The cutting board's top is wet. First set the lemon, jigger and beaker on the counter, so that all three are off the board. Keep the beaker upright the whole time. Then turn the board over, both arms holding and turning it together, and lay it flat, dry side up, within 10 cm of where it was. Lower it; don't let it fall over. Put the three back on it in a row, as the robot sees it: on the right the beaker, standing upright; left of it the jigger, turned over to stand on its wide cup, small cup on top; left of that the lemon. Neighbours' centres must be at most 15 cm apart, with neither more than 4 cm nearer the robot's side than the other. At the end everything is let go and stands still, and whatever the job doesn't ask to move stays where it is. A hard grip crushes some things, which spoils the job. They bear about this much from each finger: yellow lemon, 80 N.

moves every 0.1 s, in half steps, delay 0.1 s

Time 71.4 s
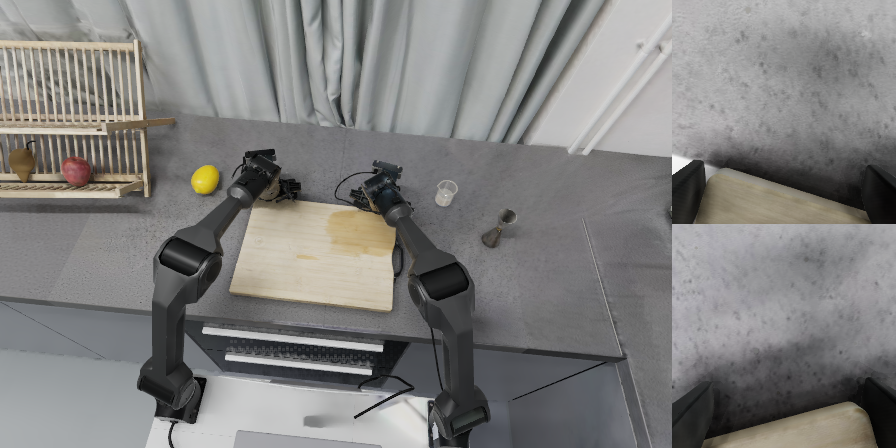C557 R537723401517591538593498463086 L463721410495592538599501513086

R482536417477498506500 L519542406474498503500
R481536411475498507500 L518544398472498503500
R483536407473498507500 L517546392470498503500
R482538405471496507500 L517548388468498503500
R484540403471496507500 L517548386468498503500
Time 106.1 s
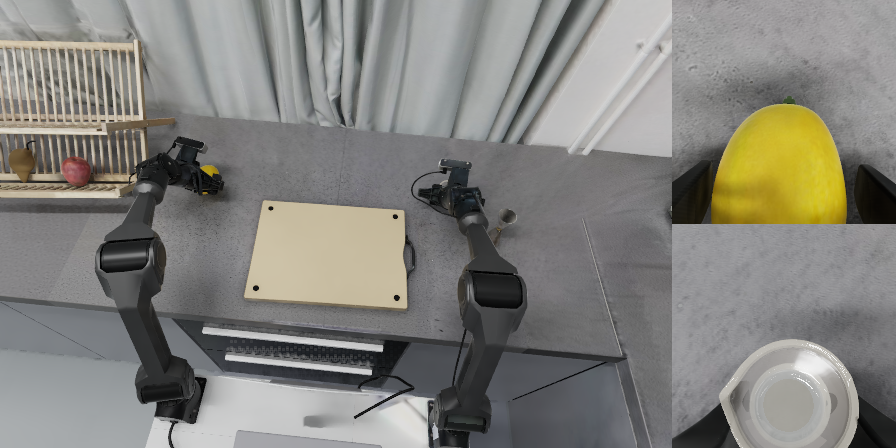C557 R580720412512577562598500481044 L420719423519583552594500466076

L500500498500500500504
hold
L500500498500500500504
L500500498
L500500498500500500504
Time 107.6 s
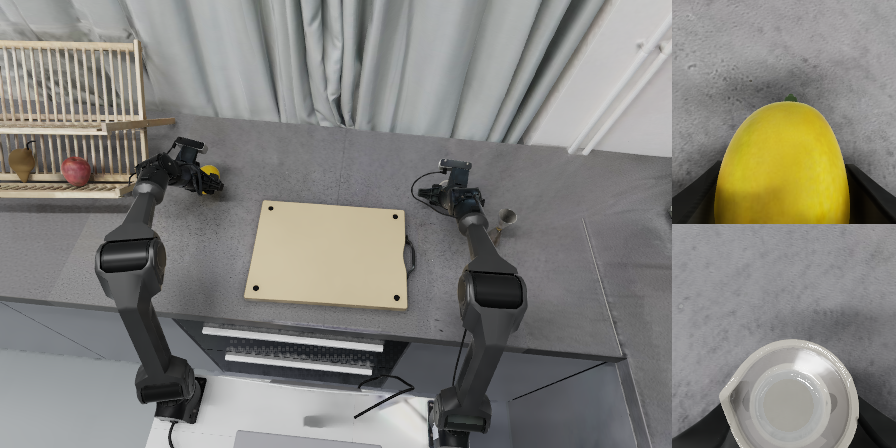C557 R580720412512577563598500481044 L420719422519583552594500466060

R500482498496500500500 L500480498498500500504
R499466494 L501462494498502500500
R500430496 L500428498
R498402500502500500500 L496398504506498499500
R498424502 L495416507508496499500
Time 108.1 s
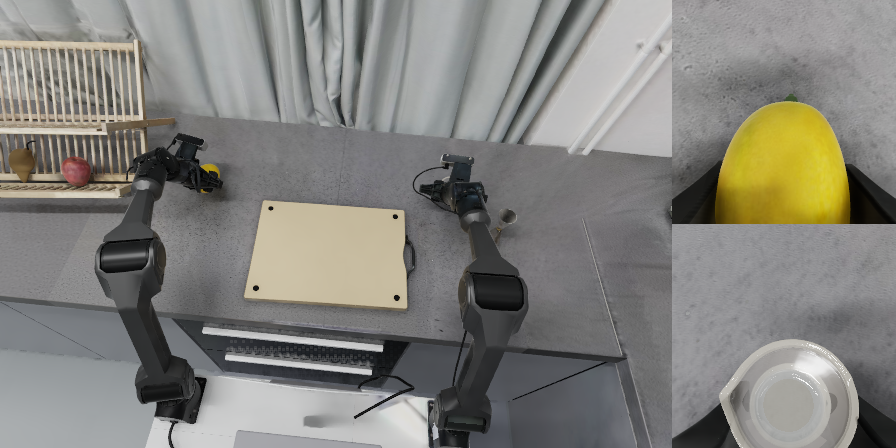C557 R580711412513577562598500480044 L421712422520585549593499464059

R498460500 L494448505508494499500
R498492498 L494478505504496502504
R498504498 L493490507
R498502498 L493490507
L495490509
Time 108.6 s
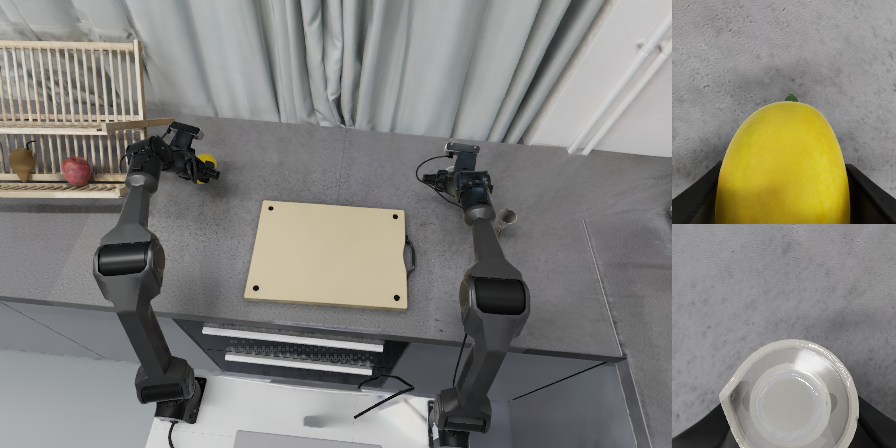C557 R580706412513577563598500480044 L420706422519584551593500464058

L495494507
L495494507
L497496506
L498496504
R500504500 L498498504
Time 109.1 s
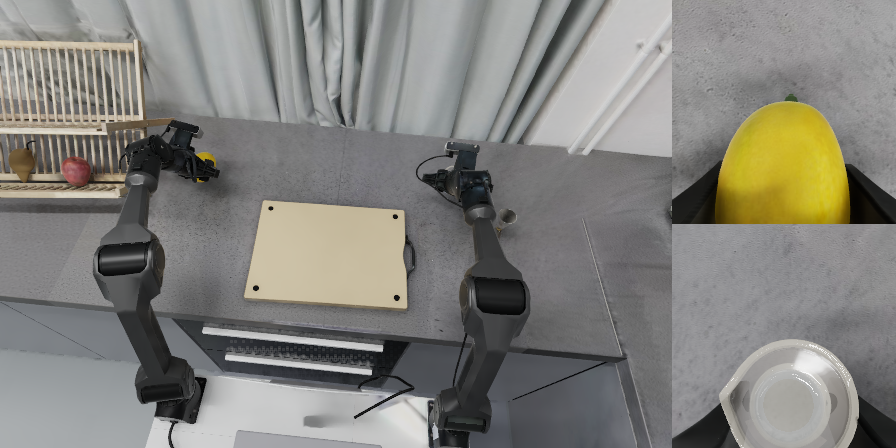C557 R580705412512577563598500481044 L420705422519584551594500465058

hold
hold
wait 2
R478514484496494500500 L520512482498502500500
R456528466492488503500 L539526464494504501500
R444532459492486503500 L548532457490504501500
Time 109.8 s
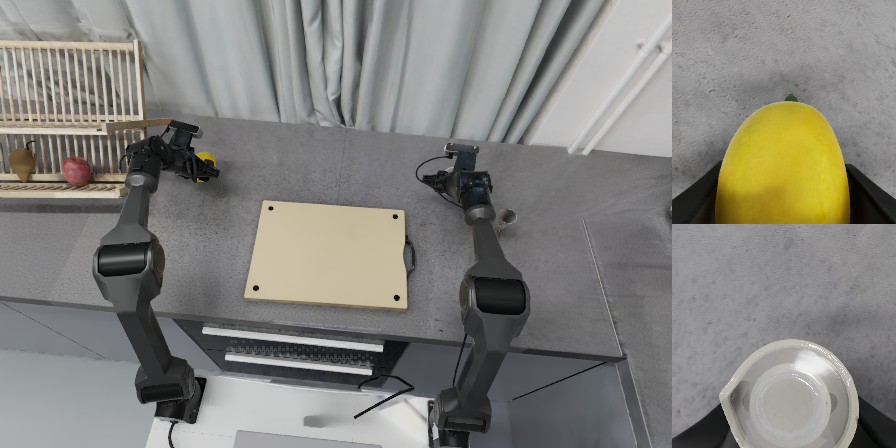C557 R579708409511579560598500482044 L421707420519584551594500466058

R433514456496484500500 L563520449492508501500
R425498453500482500500 L569506443496510500500
R429492453502480500500 L567498443498510502500
R429494451502480500500 L569498443500510502500
R429498449500480500500 L568504441498510502500
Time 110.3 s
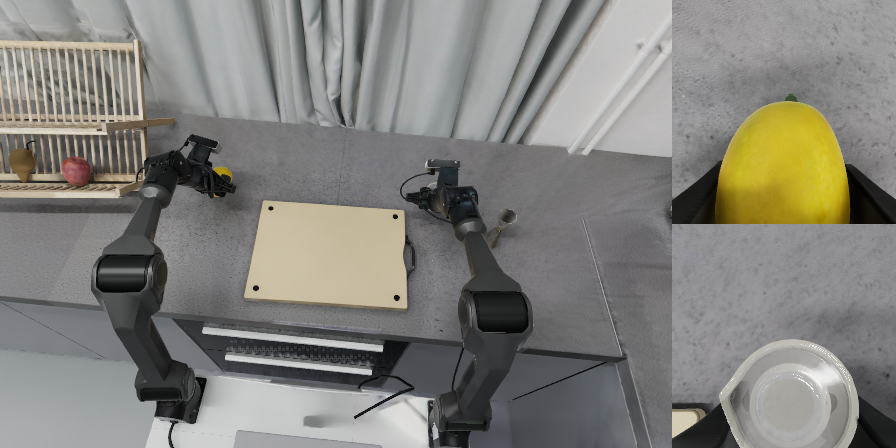C557 R565709399503580560600500494044 L434707410521585549592500460058

R431502451498482500500 L567508443498510502500
R429504451500480498500 L567510443496510504500
R429506449500480498500 L567512443498510504500
R431508451500480498500 L563512445498510504500
R433510450500480498500 L565514445498510504500
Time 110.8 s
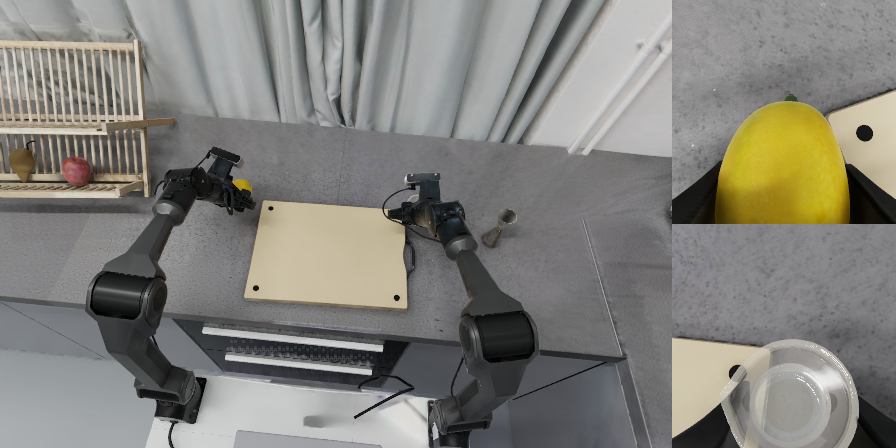C557 R552708389496580559600500507044 L448706399523585548589502454058

R433512448500480496500 L565516445499510506500
R435514450500480496500 L563518445499510506500
R435518452500480496500 L563520447501510506500
R433520452500482498500 L565520447501510506500
R437520456502482498500 L561522452500510504500
